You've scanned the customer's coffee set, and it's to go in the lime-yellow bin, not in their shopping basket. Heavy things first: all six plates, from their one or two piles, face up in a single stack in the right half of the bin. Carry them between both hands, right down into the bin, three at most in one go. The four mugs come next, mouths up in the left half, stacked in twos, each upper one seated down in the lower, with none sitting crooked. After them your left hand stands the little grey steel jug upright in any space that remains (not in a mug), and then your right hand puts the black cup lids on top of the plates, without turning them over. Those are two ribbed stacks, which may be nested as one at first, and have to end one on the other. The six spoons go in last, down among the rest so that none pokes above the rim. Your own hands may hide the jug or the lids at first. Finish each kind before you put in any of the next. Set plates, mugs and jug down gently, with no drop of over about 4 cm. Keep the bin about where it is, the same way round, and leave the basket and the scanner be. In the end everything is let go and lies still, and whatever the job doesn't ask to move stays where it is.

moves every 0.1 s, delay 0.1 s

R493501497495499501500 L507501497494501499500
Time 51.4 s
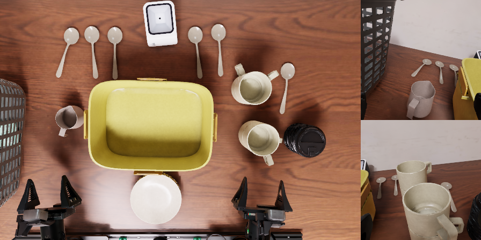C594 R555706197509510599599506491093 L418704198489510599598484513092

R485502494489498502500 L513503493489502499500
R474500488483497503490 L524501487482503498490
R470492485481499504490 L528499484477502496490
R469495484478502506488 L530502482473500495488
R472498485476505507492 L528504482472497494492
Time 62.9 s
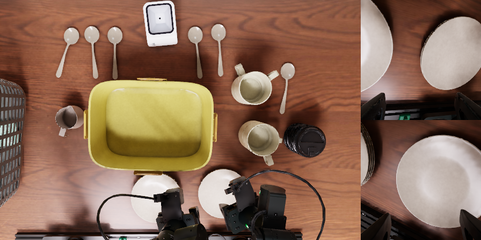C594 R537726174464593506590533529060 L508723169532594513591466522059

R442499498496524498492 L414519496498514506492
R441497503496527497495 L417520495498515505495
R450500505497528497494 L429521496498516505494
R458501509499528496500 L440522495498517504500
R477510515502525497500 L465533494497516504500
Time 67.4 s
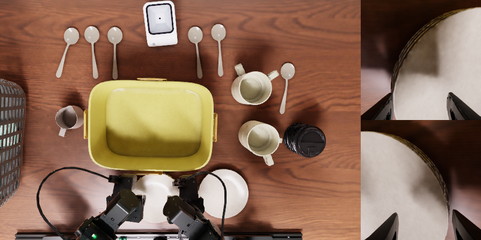C594 R498744172467594512594533500047 L471744172533594506594467499046

R478494497498497507500 L523494496497502493500
R475492498498497508500 L523494496497503493500
R478476500500497510500 L523481494497503491500
R480461503501498512500 L523467493498503490500
R498466494500495512500 L538469490498500491500
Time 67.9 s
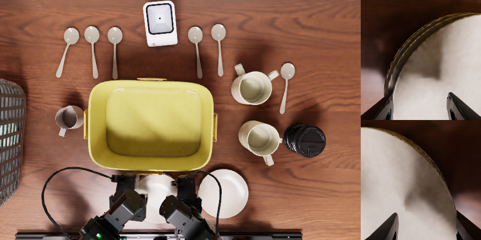C594 R498745171470595511595530499047 L473744172531595507595469500046

R516479486498492511500 L552476489498497491500
R529489484498488511500 L566483486497494492500
R533495483498485511500 L572486486496490491500
R532489493502482512500 L574485490496487491500
R529482503506480513500 L574484494497486492500
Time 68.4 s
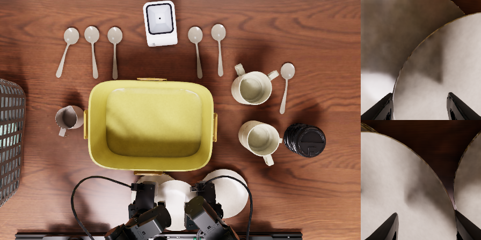C594 R513740168470595508595530499047 L488742168528596508596472503046

R530487505505479512500 L574484499498486492500
R530492504504477512500 L573485501498486492500
R530492509504476512500 L572484506498486492500
R531492513505476512500 L572483510499486492500
R525495516507477513500 L566485513500487492500
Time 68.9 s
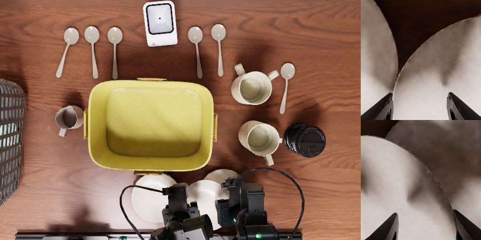C594 R537740171471596502596528507047 L512742167525596511595473518046

R520499516508479513500 L560489513501489491500
R505512502504483514500 L534503506500492493500
R494523490501487514500 L511516499500495496500
R493516497503491511500 L503506498500497496500
R496505504504494508500 L501497497500499497500
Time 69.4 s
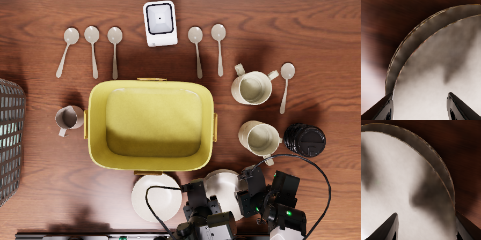C594 R549744176469595499592530524047 L525746170527595514591470528046

R496498506504496506500 L501493498
R495497505504498506500 L501494498
R495497503503499506500 L500494498
R494498502503500506500 L500494498
R494498502503500505500 L500494498
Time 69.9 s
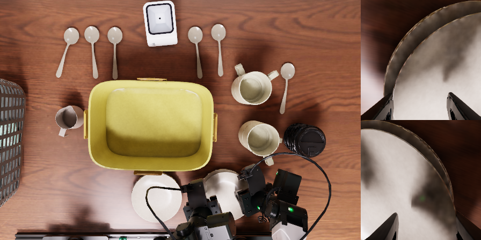C594 R550745177467594499591532528047 L525746170528595514591469528046

R494498502503500505500 L500494498
R494498502502500505500 L500494499
R494498501502500504500 L500494499
R495499501501500503500 L500495499
R497499500 L501496499
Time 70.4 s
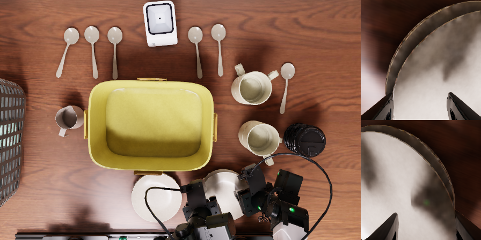C594 R549744177464593501590534529047 L525746170528595514591469529046

R498500499 L502496500
R498500499 L502497500
R498500499 L502498500
R498500498 L502498500
R499500499 L502498500
R499500499 L502498500
R498500499 L502498500
R498500499 L502498500
L502498500
L502498500
L502499500
L502499500
R499500499500500501520 L502499500500500499520
R499500499500500501520 L502499500500500499520
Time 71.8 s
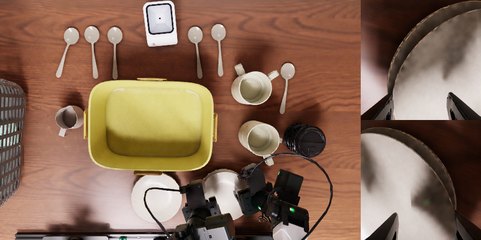C594 R548744178463593502589535529051 L525745170529595514590468529051

R513502501500500493510 L484501495498499505510
R527504503500500486500 L466506491496499511500
R526504503500500486500 L469507492497499510500
R523503503500500488500 L478510495498499507500
R519485503502500490500 L489494499499499505500
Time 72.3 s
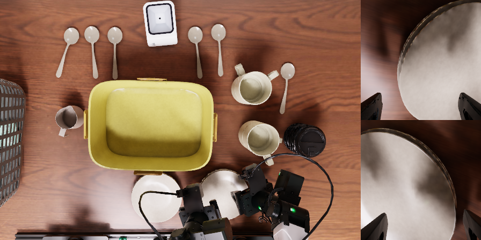C594 R549744177463593502590535528066 L522741168528595513591469529065

R517467504504500491500 L494477500500499503500
R518449507508505494493 L497457505507501500493
R518442510512510497493 L499445510514504496493
R518472506513516503483 L490478514521506498483
R516503502514519507486 L484515519526507500487
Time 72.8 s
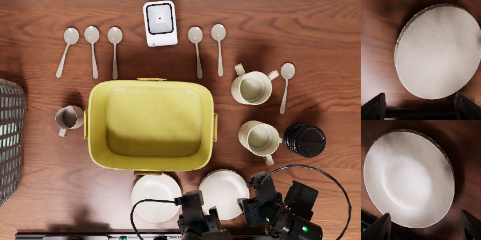C594 R551730176463592509592535520056 L522725168533592518589463525056

R511529498508513506494 L479551516520505507494
R505539498504506503500 L475568510513502514500
R504526500 L481552508507501513500
R503514497 L481541504504500513500
R506505498 L482530504503500512500
